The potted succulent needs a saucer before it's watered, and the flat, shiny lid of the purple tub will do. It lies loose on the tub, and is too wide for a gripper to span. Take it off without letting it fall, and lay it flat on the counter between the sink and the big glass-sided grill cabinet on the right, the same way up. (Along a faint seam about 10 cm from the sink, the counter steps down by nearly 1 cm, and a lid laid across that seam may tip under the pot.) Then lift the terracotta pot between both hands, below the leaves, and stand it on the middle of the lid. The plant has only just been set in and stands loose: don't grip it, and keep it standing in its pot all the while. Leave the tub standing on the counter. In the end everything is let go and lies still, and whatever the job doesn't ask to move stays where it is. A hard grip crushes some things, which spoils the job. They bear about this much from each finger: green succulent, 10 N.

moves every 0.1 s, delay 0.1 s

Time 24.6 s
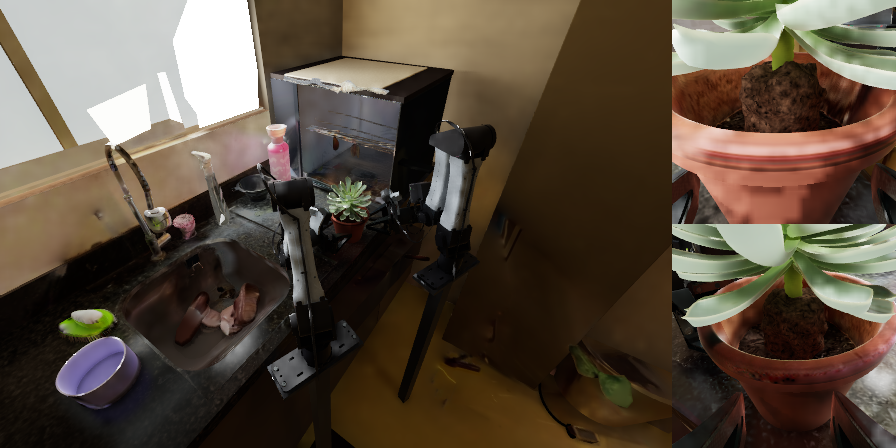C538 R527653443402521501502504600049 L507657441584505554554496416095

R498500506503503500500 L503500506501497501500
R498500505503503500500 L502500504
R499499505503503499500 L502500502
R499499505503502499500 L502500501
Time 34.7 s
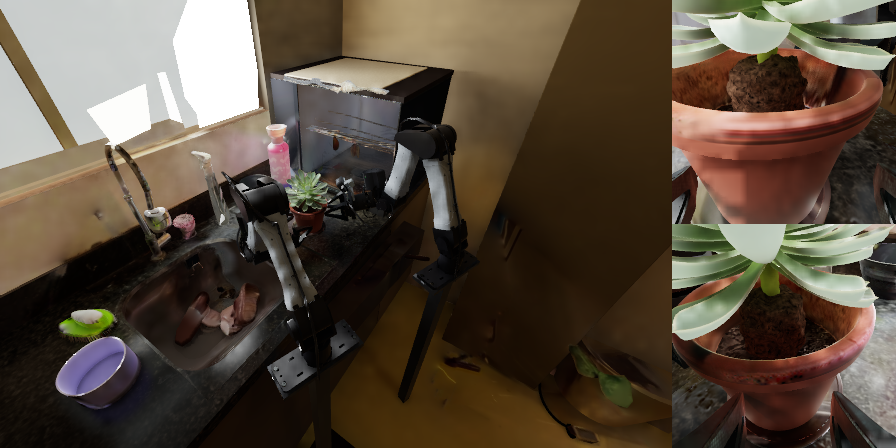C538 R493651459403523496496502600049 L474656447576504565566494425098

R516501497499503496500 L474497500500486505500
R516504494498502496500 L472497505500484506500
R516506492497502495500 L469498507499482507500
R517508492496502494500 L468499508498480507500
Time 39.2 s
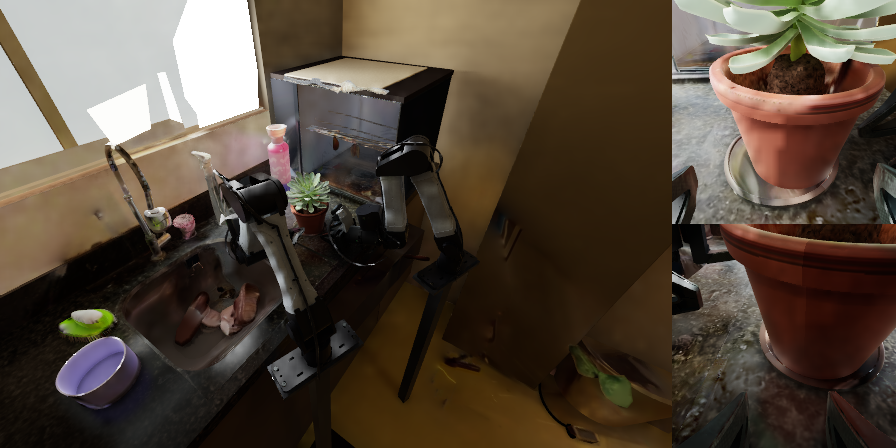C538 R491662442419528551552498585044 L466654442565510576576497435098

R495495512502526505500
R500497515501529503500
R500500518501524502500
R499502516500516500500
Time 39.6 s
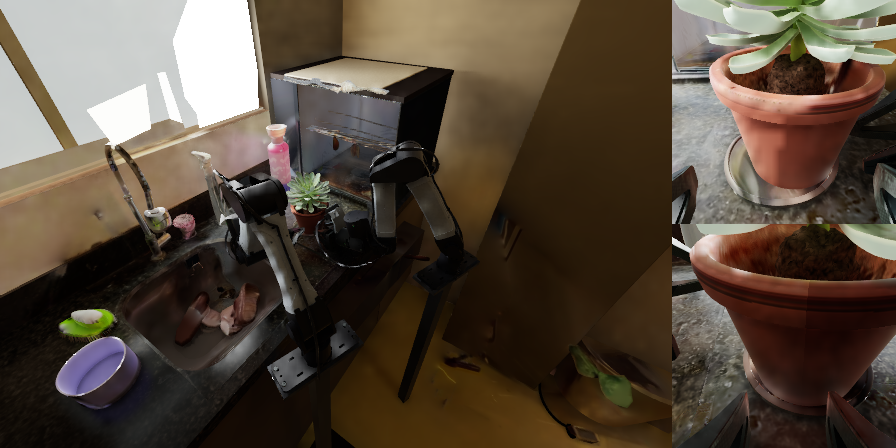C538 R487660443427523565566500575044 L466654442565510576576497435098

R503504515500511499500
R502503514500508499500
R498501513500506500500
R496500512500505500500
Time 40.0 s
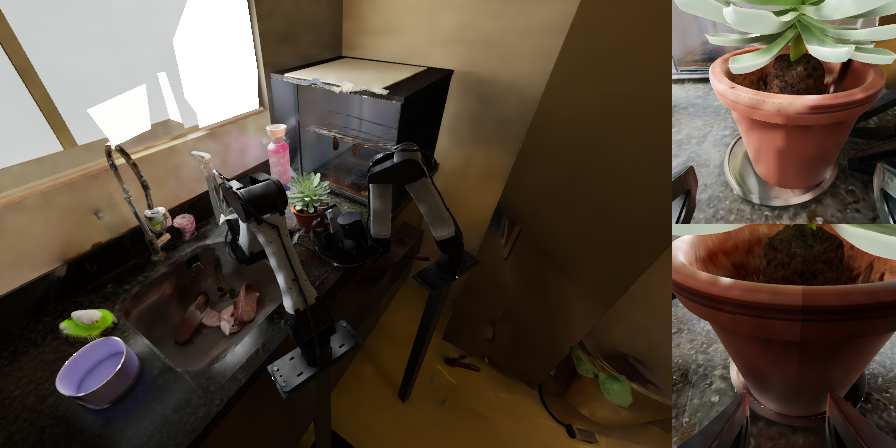C538 R487661445433524570572499569044 L466654442565510576576497435098

R496498511500504500500
R495498509501503501500
R495497508
R495497506
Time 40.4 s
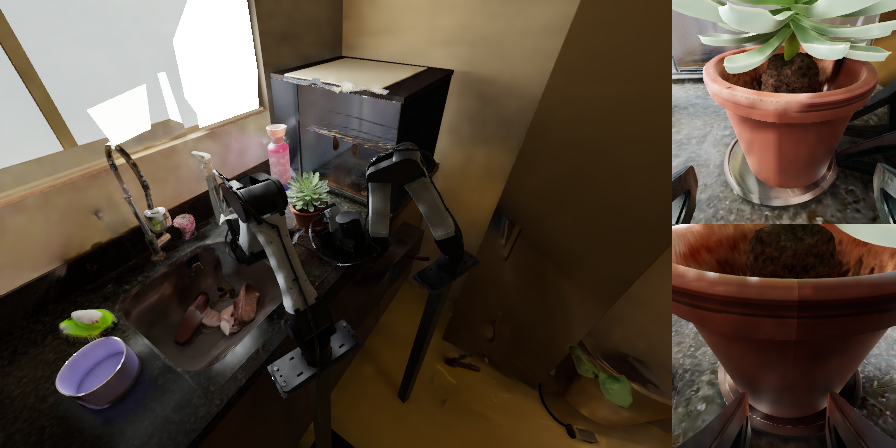C538 R487662447434524571573499568044 L466654442565510576576497435098

R495495505
R495495504
R495495504
R495495504
R495495504
R496495503
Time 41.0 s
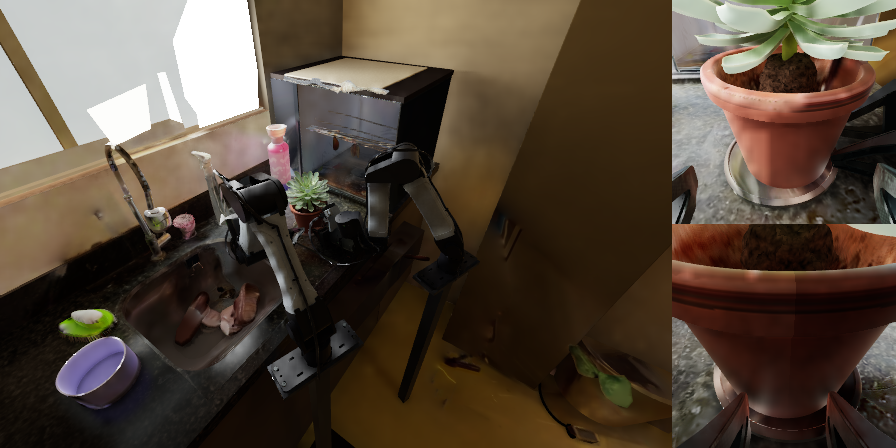C538 R486662448435524572574499568044 L466654442565510576576497435098

R497495502
R499496501
R499497501
R500498500
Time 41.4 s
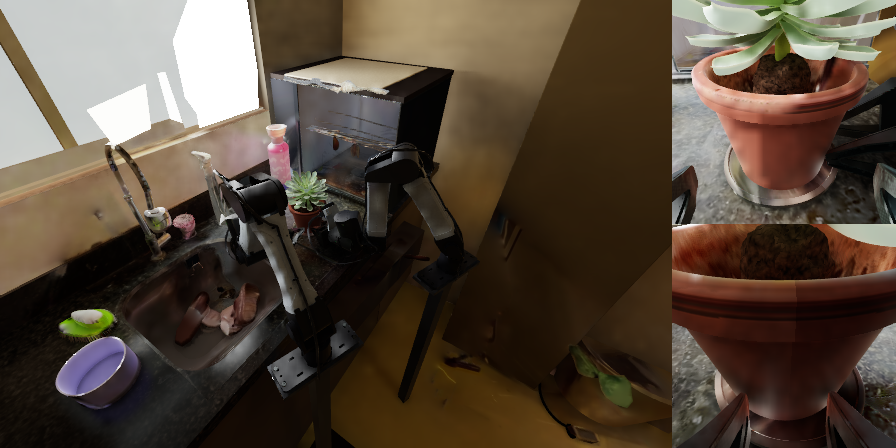C538 R485661449435523572574499567044 L466654442565510576576497435098

R500498500
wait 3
R504498496
R507498492
R512497490
R515496487
R515494488
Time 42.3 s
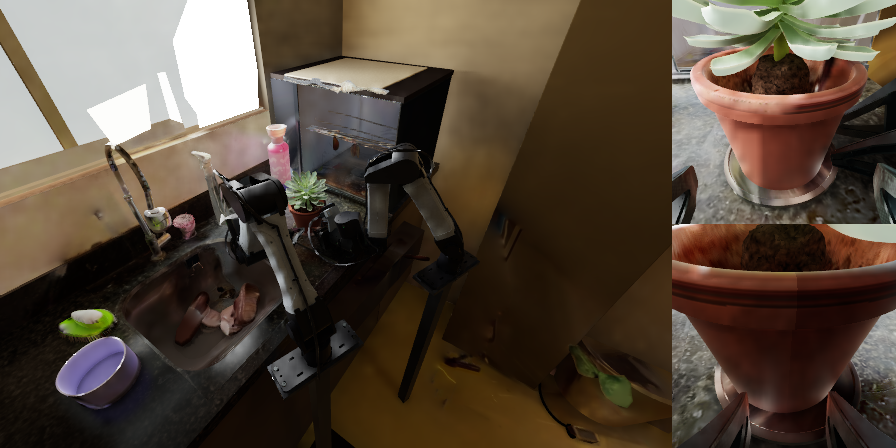C538 R487662447436523573574498567044 L466654442565510576576497435098

R512491490
R510491492
R509493492
R510494492
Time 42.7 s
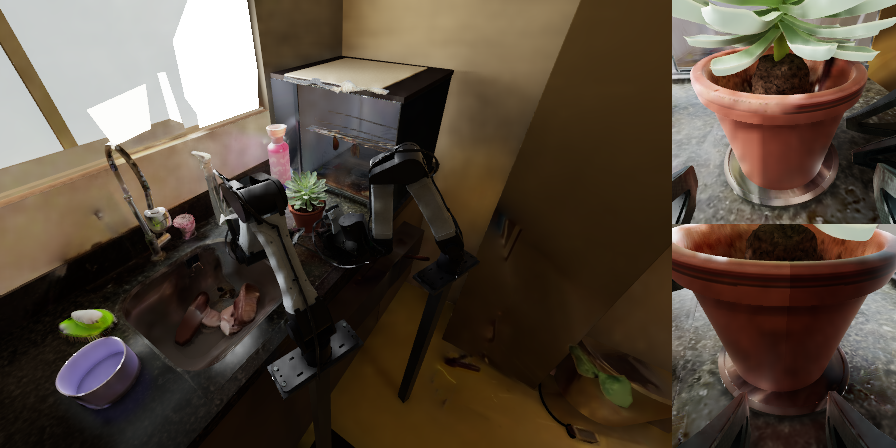C538 R490660444436523573574496567044 L466654442565510576576497435098

R510493492
R509494493
R506494495
R505496497
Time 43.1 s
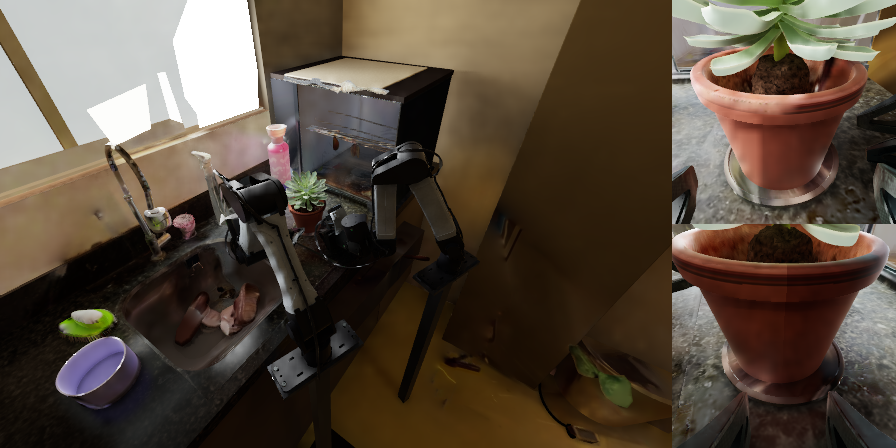C538 R492660443436523573575497567044 L466654442565510576576497435098

R504497497
R504497497
R504497497
R503498498
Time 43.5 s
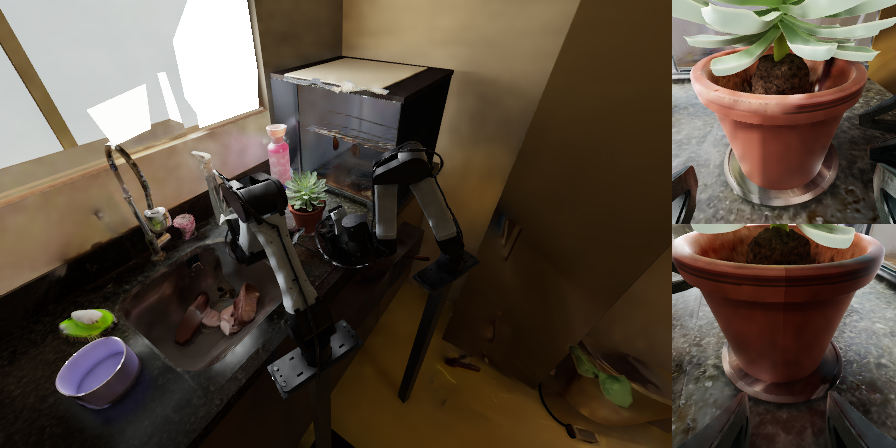C538 R492659442436523573575498566044 L466654442565510576576497435098

R502499499
hold
hold
hold
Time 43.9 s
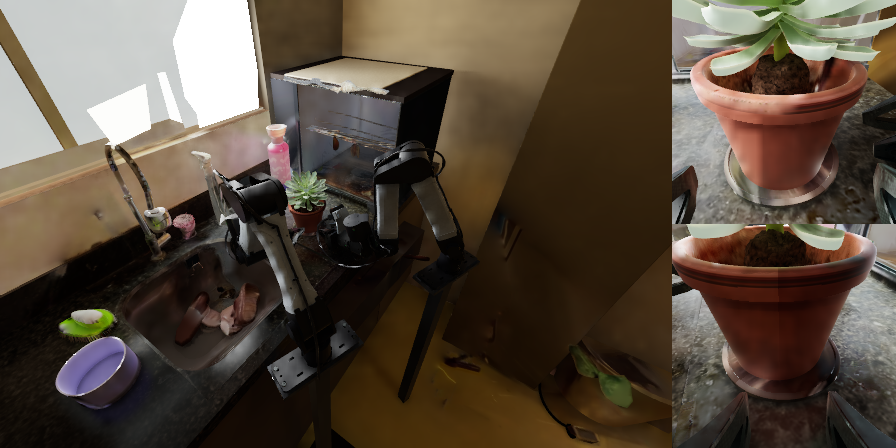C538 R493659442436523573575499566044 L466654442565510576576497435098

hold
hold
hold
hold
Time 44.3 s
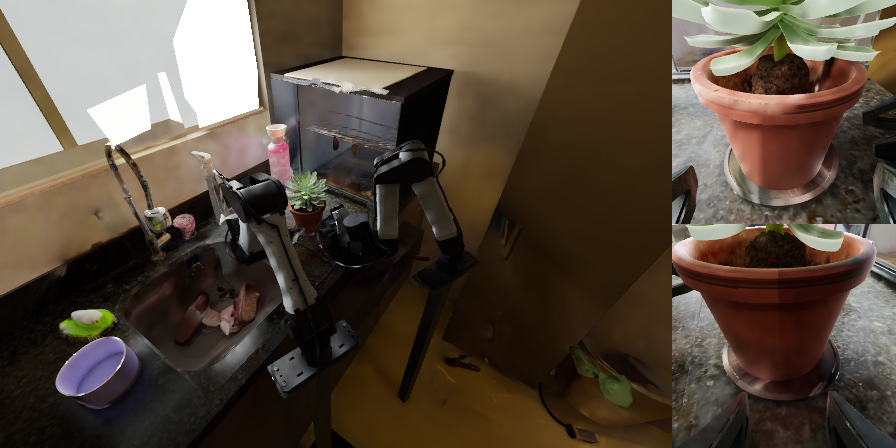C538 R493659442436523573575499566044 L466654442565510576576497435098

hold
hold
hold
hold
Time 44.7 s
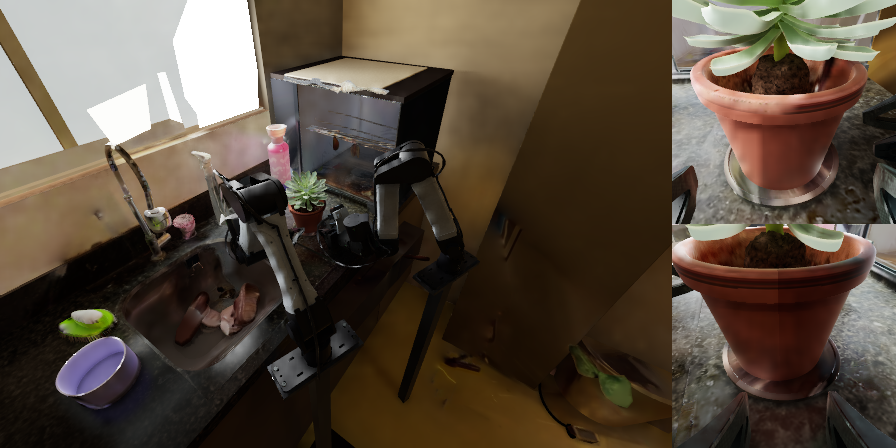C538 R493659442436523573575499566044 L466654442565510576576497435098

hold
hold
hold
hold
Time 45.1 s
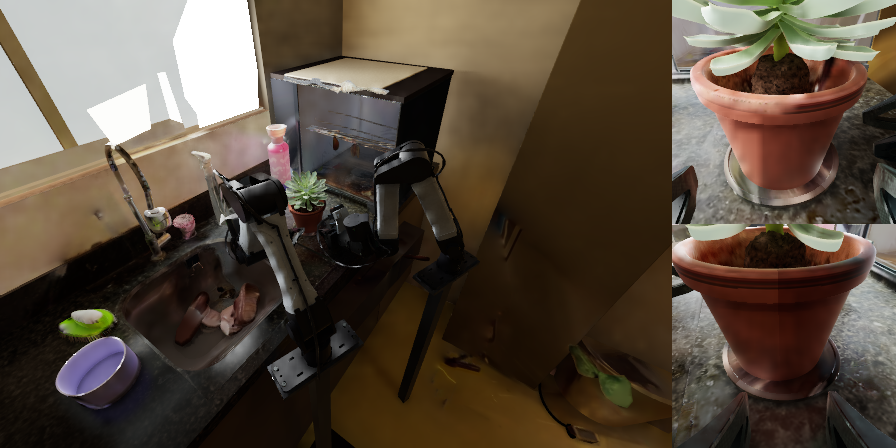C538 R493659442436523573575499566044 L466654442565510576576497435098

done
